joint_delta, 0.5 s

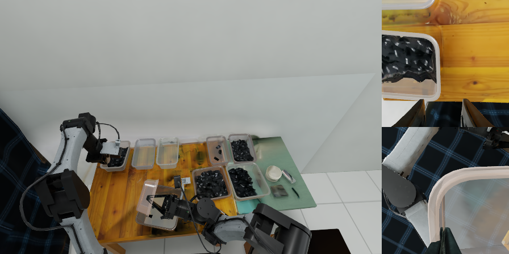R joints 54 86 22 78 -19 68, 184 83 252, 27 93 23, 48 7 -87, 2. L joints 10 119 115 -81 5 100, 413 326 160, 10 -6 -99, -99 -1 -10, 32. Camera -88 -58 887, 68 0 -74, -4 -100 -3

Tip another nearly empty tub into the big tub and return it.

R506488480553521510498 L500500500500500500501
